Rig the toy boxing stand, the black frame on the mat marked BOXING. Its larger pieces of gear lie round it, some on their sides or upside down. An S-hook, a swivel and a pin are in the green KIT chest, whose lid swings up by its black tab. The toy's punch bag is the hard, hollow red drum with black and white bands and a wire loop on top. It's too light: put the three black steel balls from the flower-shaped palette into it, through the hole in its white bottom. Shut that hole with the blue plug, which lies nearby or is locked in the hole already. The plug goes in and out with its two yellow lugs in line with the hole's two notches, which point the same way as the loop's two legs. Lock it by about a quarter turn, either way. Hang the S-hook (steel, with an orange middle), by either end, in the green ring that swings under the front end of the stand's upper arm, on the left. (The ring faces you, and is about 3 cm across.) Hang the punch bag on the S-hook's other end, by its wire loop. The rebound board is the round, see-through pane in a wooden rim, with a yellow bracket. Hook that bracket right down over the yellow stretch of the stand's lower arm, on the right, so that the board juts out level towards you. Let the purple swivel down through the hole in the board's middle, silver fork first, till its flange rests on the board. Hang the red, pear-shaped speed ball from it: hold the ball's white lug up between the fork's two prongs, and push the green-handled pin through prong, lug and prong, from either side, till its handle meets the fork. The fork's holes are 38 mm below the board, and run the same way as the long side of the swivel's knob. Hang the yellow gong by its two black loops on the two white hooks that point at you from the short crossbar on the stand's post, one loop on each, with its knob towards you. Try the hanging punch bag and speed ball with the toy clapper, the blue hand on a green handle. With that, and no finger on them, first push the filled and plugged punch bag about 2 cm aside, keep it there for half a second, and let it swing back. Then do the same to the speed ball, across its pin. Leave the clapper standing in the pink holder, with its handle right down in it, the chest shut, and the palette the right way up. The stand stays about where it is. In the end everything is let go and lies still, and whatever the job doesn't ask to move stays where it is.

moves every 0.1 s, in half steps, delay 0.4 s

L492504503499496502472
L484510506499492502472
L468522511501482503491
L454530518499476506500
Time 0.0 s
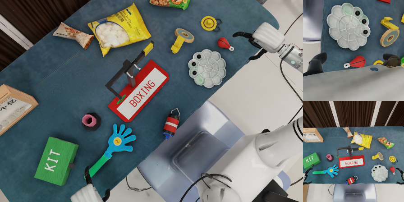C579 R590731349446584498435460564105e659655317 L454730226514582556446459574104e478654155

L449536522499472506500
L447538523499470506500
L468526516501480503500
L470524517501480503500
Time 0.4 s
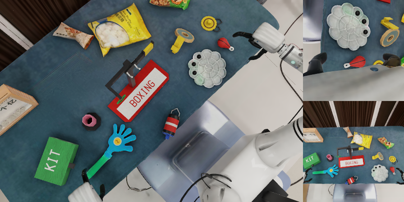C579 R590731349446584498435460564105e659655317 L448733227506583556441458569077e479658156

L455530516497474505500
L472522516502482501500
L478520514502484501500
L468520511498480504500
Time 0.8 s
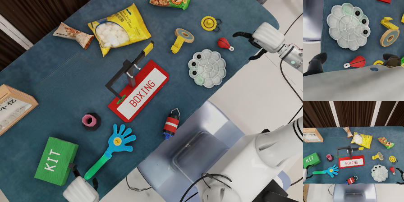C579 R590731349446584498435460564105e659655317 L440739230494583555433456560077e480667159

L471518515500480504500
L482512509501488503500
L488510507500490500500
L484510506499488502500
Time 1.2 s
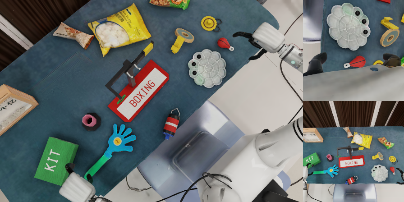C579 R590731349446584498435460564105e659655317 L432744233482584551426454549077e482675164

L487510509499490502500
L488508506499490502500
L487506505500490500500
L488508506500492500500
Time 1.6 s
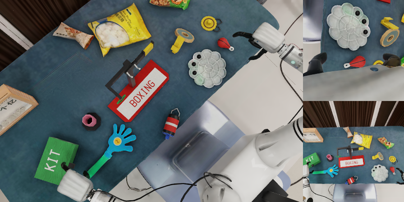C579 R590731349446584498435460564105e659655317 L428746235475584549423453542077e483681168

L488508506499492502500
L494506504500494500500
hold
hold
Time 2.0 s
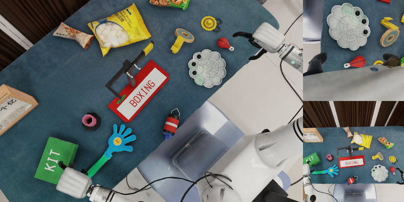C579 R590731349446584498435460564105e659655317 L425748236471584546421452537077e484684171

hold
hold
hold
hold
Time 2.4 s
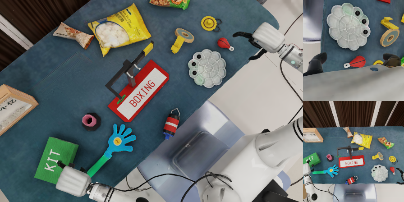C579 R590731349446584498435460564105e659655317 L424749236469584545420452535077e484685173

L496508500
L490514502
L480530506
L471542508
L471534510
L470520512498498499500
L473496509500498500490
L480480508500500500490
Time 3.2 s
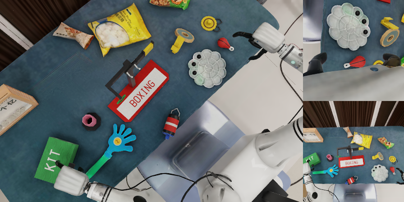C579 R590731349446584498435460564105e659655317 L420753237469583546420451534077e485687176

L485458504
L487444500
L483440498502500501484
L476442499501500503484
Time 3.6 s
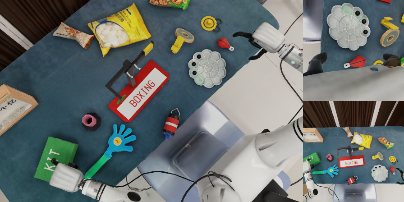C579 R590731349446584498435460564105e659655317 L415755239469584545419452534071e485689180

L468446502499500502479
L464450505500500500484
L458456509498500499491
L455462511496500498500
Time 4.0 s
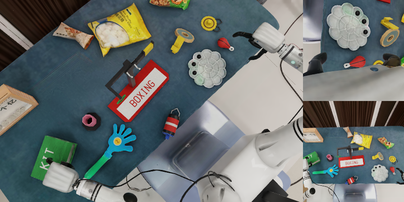C579 R590731349446584498435460564105e659655317 L413747240470584545419452534058e480683177

L451468514
L448472515
L447478514
L445482513
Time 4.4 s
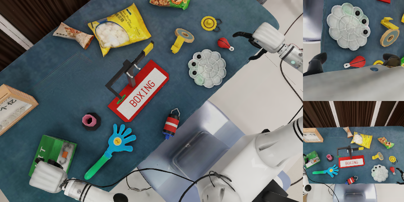C579 R590731349446584498435460564105e659655317 L407737241470584544419453535034e476675175

L447490514499502497500
L454494513496502494500
L467496509495502496500
L472498507
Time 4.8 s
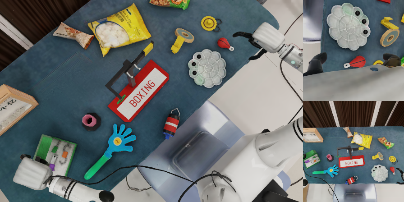C579 R590731349446584498435460564105e659655317 L395731245470585544419453535032e472670179

L475500506498500499500
L480502508
L486502506499502497500
L488502506
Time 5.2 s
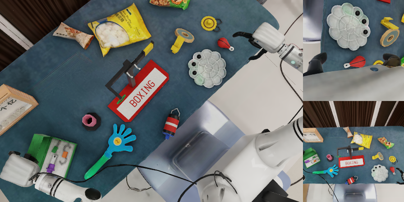C579 R590731349446584498435460564105e659655317 L387730247473586543418456536032e470668183

L488502506
L488502506
L488504506
L488502506
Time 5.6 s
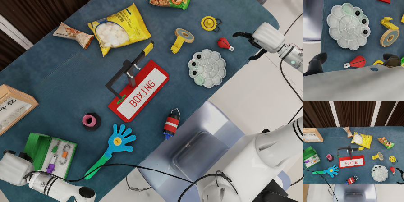C579 R590731349446584498435460564105e659655317 L383731248474587543417458536032e470668186

L496502505
hold
hold
hold
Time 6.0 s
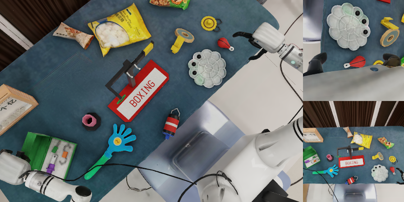C579 R590731349446584498435460564105e659655317 L380731249474587543417458536032e470669188

hold
hold
hold
hold
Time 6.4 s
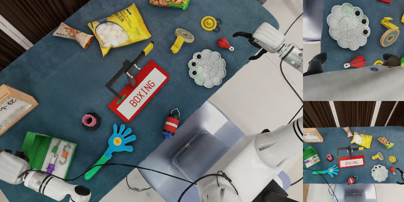C579 R590731349446584498435460564105e659655317 L379731249474587543417458536032e470669189

L500490500
L500480500
L495454497
L493434497500498500500
L518466491494496495500
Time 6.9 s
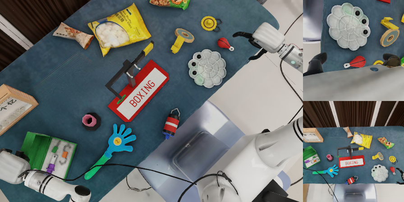C579 R590731349446584498435460564105e659655317 L380731249475587542418458538032e470668188

L544510483486492489500
L537520489490494489500
L532520489492494489500
L543532485486492487500
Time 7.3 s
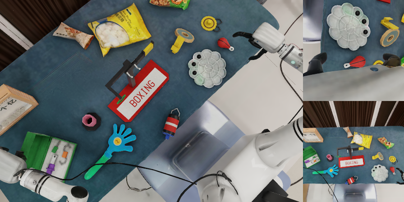C579 R590731349446584498435460564105e659655317 L381723250475588540418459539032e468661185

L555544487485494484500
L531524491493496492500
L527528491492494489500
L536542486485492486500
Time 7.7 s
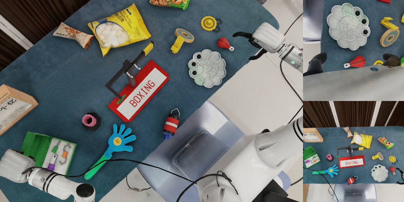C579 R590731349446584498435460564105e659655317 L389728247481594530413470540032e467657184

L540546490485494484500
L526530492492494489500
L519526493493494492500
L517528493491496491500
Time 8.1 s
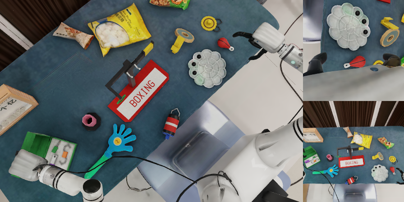C579 R590731349446584498435460564105e659655317 L397735245488597520410481539032e466656186

L516526494494496490500
L512520494495496493500
L511518496495498496500
L509516495495498496500
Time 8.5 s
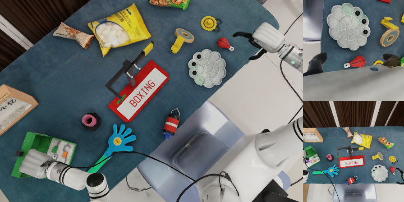C579 R590731349446584498435460564105e659655317 L402741244494599513408490538032e466656190

L508516493496496494500
L509514495496496494500
L509514495495498496500
L507510499
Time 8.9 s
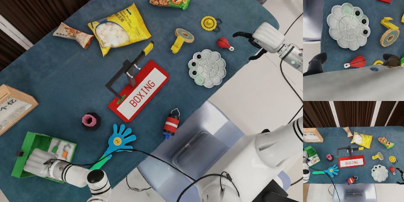C579 R590731349446584498435460564105e659655317 L405746243499600508407496537032e466657192

L504506497
L502504496
L500502496
L502502496
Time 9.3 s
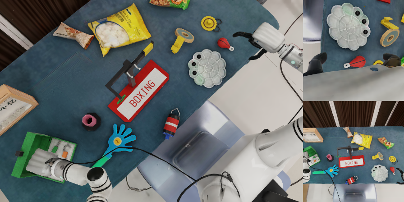C579 R590731349446584498435460564105e659655317 L406748243501600505407499536032e466657194

L502502496
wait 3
L502508501
L506516505
L514532513501504498500
L518544522501506498500
L519548520
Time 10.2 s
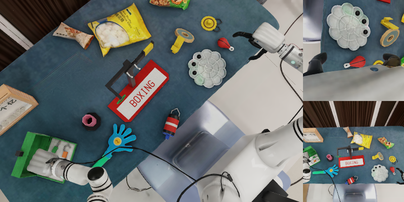C579 R590731349446584498435460564105e659655317 L407749243502600505406500535032e466658194

L517546519500506500500
L510540516
L506536510
L504522506
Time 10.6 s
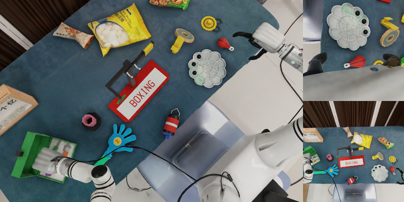C579 R590731349446584498435460564105e659655317 L409755244503600505407501536032e468662196

L502512505
L500504504
L503502504
L503502504
